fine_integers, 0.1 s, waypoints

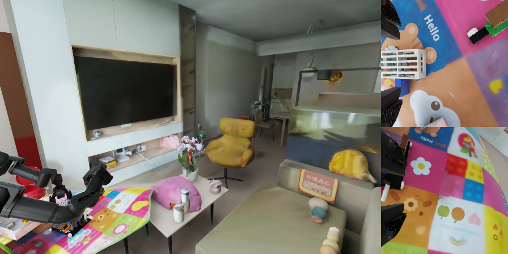R 515 -129 239, 35 38 -86, 27 -92 -29, 46. L 469 249 64, 9 20 -97, -91 42 1, 72. Camera -243 -1218 1021, 89 39 -24, 41 -91 0
51455,-12858,23855,-27172,-3010,-5676,4567,46886,24893,6400,-15806,24894,1860,7233

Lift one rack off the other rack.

51478,-12878,23847,-27188,-3023,-5725,4704,46862,25209,5923,-15737,24885,1881,7228
